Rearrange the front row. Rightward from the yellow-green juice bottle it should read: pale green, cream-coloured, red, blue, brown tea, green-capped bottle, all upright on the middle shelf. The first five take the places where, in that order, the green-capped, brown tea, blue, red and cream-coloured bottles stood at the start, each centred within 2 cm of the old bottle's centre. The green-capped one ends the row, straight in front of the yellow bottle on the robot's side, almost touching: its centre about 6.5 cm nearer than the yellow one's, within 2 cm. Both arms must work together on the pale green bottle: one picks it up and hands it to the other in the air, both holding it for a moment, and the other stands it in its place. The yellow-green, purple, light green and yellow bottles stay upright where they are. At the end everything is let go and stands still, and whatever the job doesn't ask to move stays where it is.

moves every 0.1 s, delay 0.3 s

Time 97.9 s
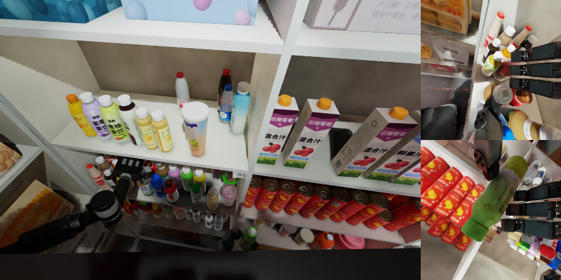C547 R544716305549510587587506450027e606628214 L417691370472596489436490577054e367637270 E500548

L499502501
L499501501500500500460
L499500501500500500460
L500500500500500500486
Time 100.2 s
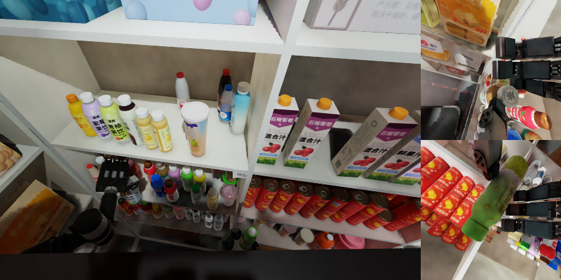C547 R543716305549510587587506451027e606628214 L405686352472595484424489564000e366637254 E500548

hold
L510506495499500500500e508503500
L536518483497500500500e529510499
L571524472495501499500e555515500
L599514468497503498500e572514503
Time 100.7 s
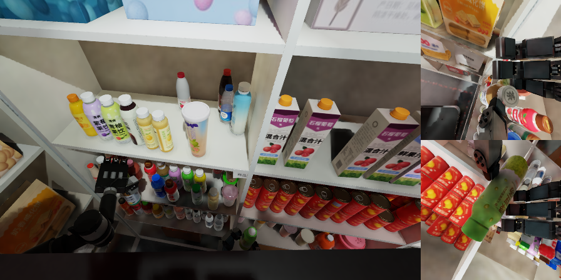C547 R544716305549510587587506450027e606628214 L405687351473595484423488563000e369638253 E500548

L609494471501505498500e577508505
L598479479504505498500e567501506
L565478489505503498500e545498505
L526489496502502499500e517499502
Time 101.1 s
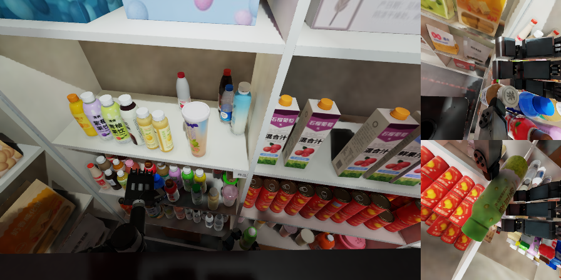C547 R544716305549510587587506450027e606628214 L437693340473594480425492566000e390643254 E500548

L504498499
hold
hold
hold
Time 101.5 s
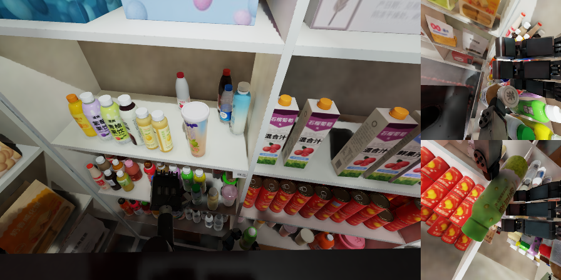C547 R544716305549510587587506450027e606628214 L460687336474596486428491569000e407643256 E500548

hold
L508505512500502500500e504500513
L521513535499504500500e512497538
L521512541499504500500e514495543
L509504521e506497521
L502501504
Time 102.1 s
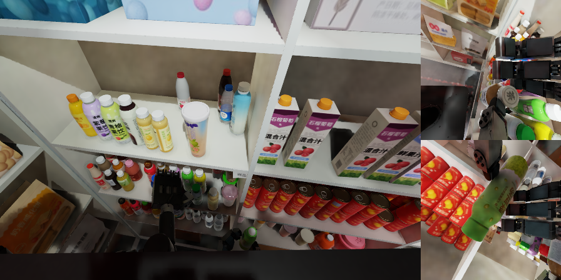C547 R543716305549510587587506451027e606628214 L462689340474595486429491570000e408643259 E500548

hold
hold
hold
hold
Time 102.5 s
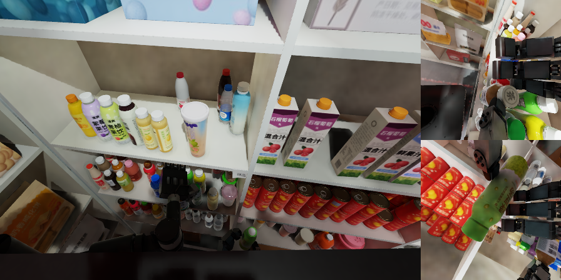C547 R544716305549510587587506450027e606628214 L466691348473595486431491572000e411641269 E500548

L502501505
L504502510
L504502513
L503501513
L503501513
L503501513
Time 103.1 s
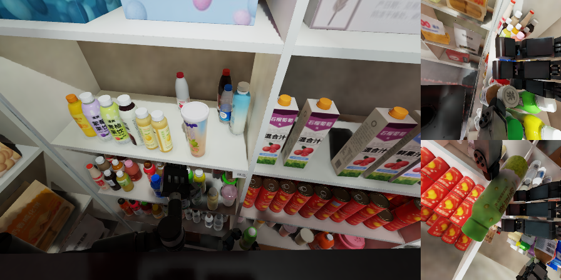C547 R544716305549510587587506450027e606628214 L467692351473595486431491572000e412641270 E500548

L502500512
L502500510
L502501509
L502502505
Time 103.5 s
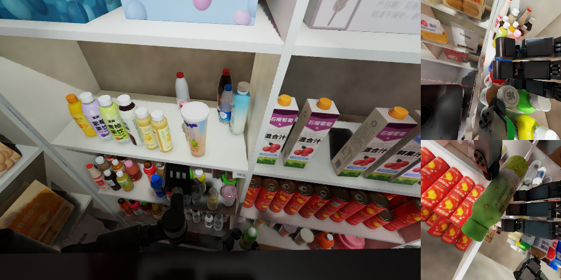C547 R544716305549510587587506450027e606628214 L468692356473595486431491572000e414640274 E500548

L501503502
L500502501500500500540
L500500500500500500540
L500500500500500500525
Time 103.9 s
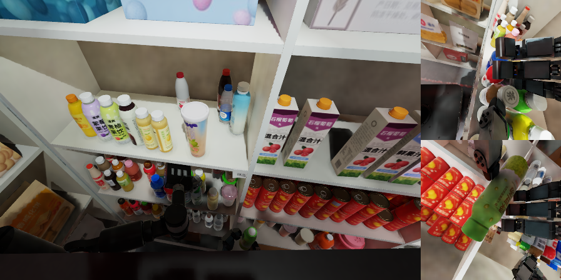C547 R544716305549510587587506450027e606628214 L469693359473595486431491572000e415639276 E500548

L500501500500500500511
hold
hold
hold
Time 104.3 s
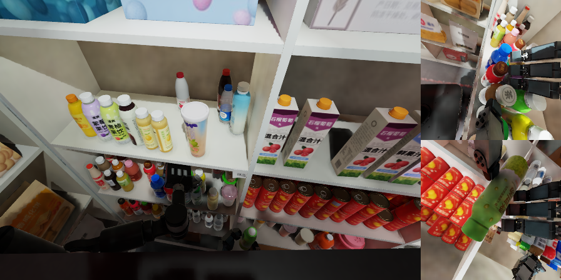C547 R544716305549510587587506450027e606628214 L469693359473595486431491572053e415639276 E500548

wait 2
L501495501
L501490502501500500500
L501488502
L500487501
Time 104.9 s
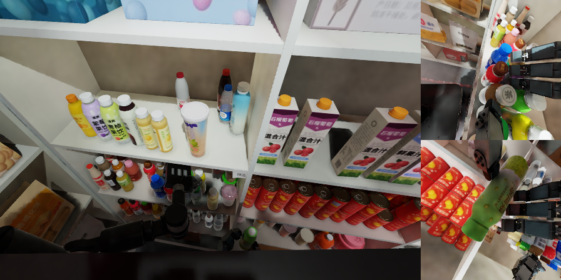C547 R544716305549510587587506450027e606628214 L469693359473595486431491572053e415639276 E500548

L500486500
L500490500
L500496500
hold
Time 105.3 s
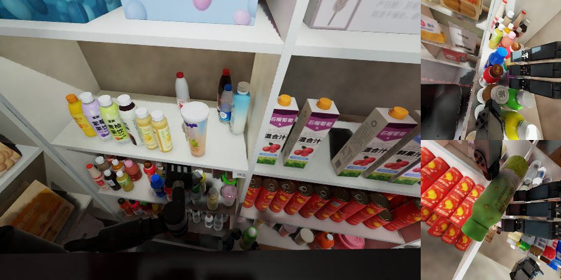C547 R544716305549510587587506450027e606628214 L469687360473596487431490572053e415639276 E500548

hold
hold
L491499499503498494500e491505488
L466493497509491483500e472512462
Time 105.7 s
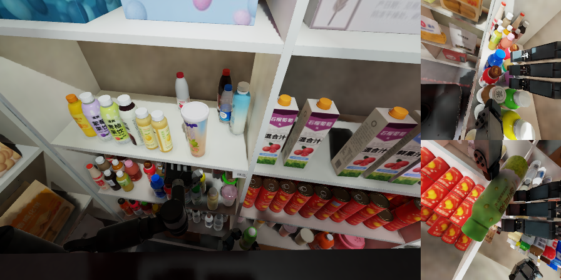C547 R544716305549510587587506450027e606628214 L469685360474596487431491572053e413640274 E500548

L437484497514486478500e460513442
L439482497513489485500e465507451
L471492497506496496500e485502479
L495500499
hold
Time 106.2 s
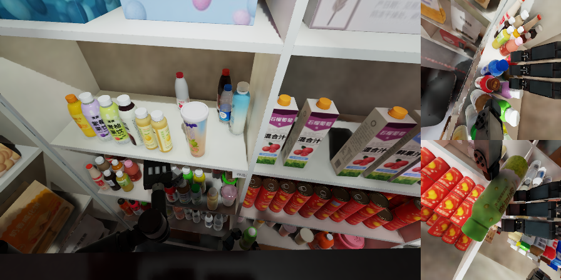C547 R543716305549510587587506451027e607628214 L453680359498600500421499561053e404643261 E500549

hold
hold
hold
L492507505500502500500e489501502
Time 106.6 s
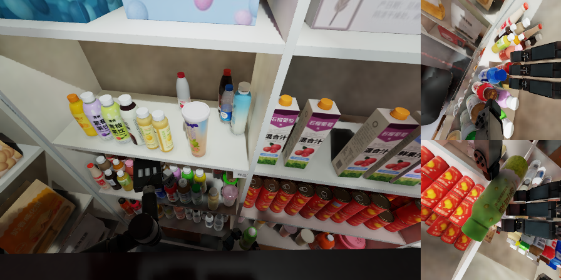C547 R544716305549510587587506450027e606628214 L448679359500600503419498559053e399643257 E500548

L473523516501508501500e464500506
L458533523500512503500e447497510
L464525518499510503500e456496509
L483510508500504501500e481497504
L497502502
hold
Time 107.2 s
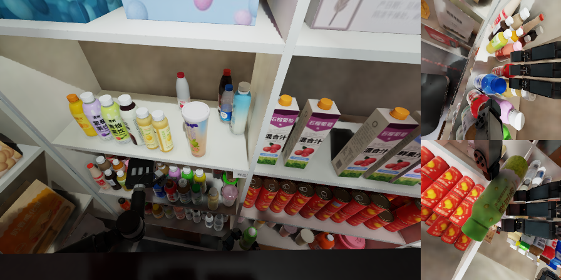C547 R544716305549510587587506450027e606628214 L437688366499600504427497568053e387643259 E500548

hold
hold
L502503501
L503505502
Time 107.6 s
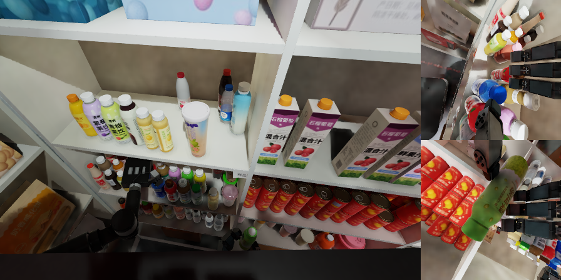C547 R544716305549510587587506450027e606628214 L434689367499600504428497570053e383642260 E500548

L502504501
L501504500
L500506500
L500506500
L500505500
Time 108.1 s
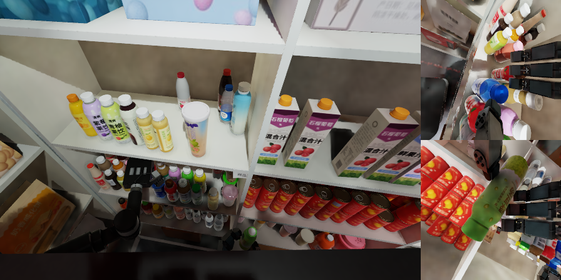C547 R544716305549510587587506450027e606628214 L435691367499600504429497570053e384642260 E500548

L501504501
L501504501
L499503501
L499502501
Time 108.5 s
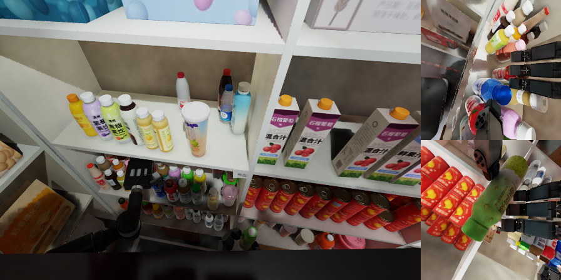C547 R544716305549510587587506450027e606628214 L435694367499600504429497570053e385642261 E500548

L499502501
L499502501
L499501501500500500460
L500501501500500500460
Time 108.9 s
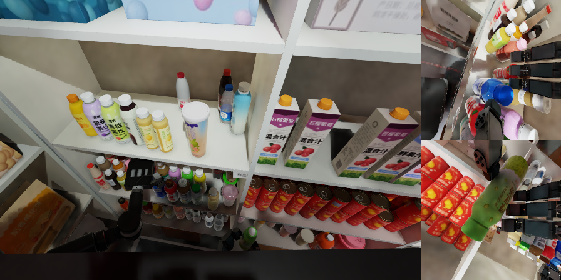C547 R544716305549510587587506450027e606628214 L435695367499600503429497570053e385642261 E500548

L500500500500500500488
L500499501500500500488
hold
hold
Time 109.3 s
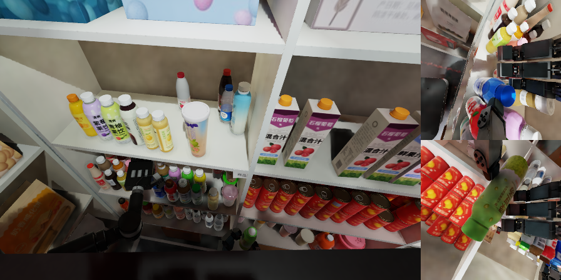C547 R544716305549510587587506450027e606628214 L435696367499600503429497570007e385642261 E500548

hold
L500495499499500498500
L500490497497500497500
L500494498
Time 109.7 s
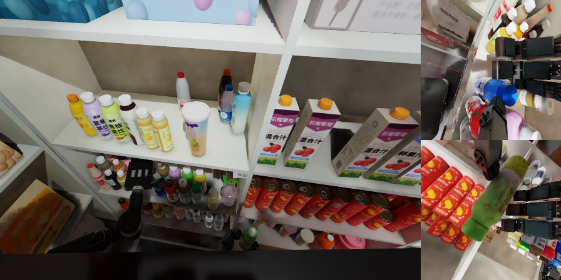C547 R544716305549510587587506450027e606628214 L435696367499600503429497570000e385642261 E500548

hold
hold
hold
hold
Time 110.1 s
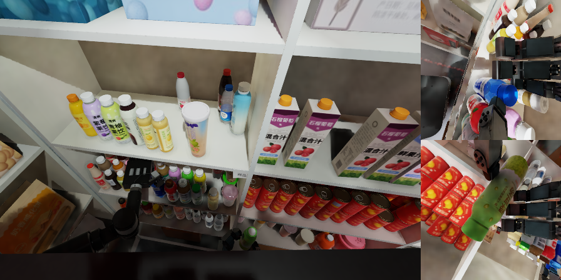C547 R544716305549510587587506450027e606628214 L435693367501600501428501570000e383642260 E500548

L487496496500495501500e500500494
L462489488500487503500e498500483
L456488485500485503500e497500481
L478496490499492501500e498500490
L496500497
hold
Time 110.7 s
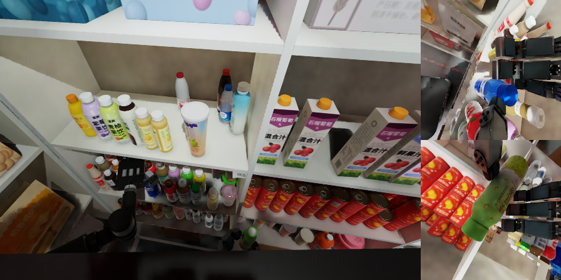C547 R544716305549510587587506450027e606628214 L425690364498600501421498561000e383642257 E500548

hold
hold
L494502504500496500500e505501503
L480506511501486500500e519503512
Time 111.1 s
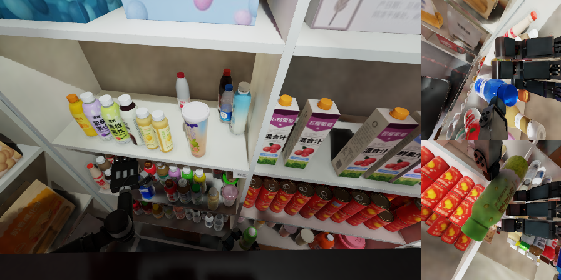C547 R544716305549510587587506450027e606628214 L421689362498600500418498557000e383642255 E500548

L468510515501476499500e533503521
L465510512500471499500e540501526
L473507505500473499500e539499525
L486504501500483499500e526498517
L496500500500493499500e510499507
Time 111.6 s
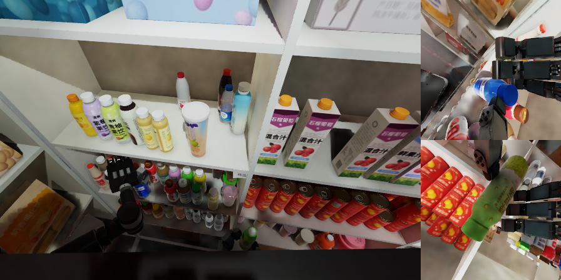C547 R544716305549510587587506450027e606628214 L412693366498600500406498535000e391643260 E500548

hold
hold
hold
hold
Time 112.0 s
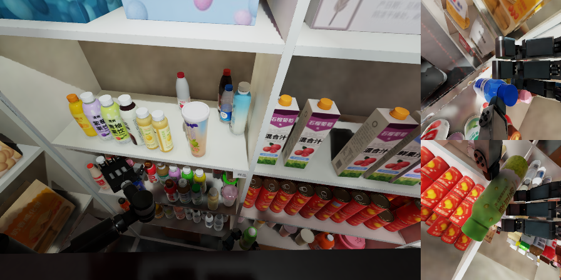C547 R544716305549510587587506450027e606628214 L406694367499600500401499515000e401642267 E500548

L499502503500498502500
L498504505501496504500
L499503504501497503500
L499503502
L499502501500500500540
L500501500500500500540
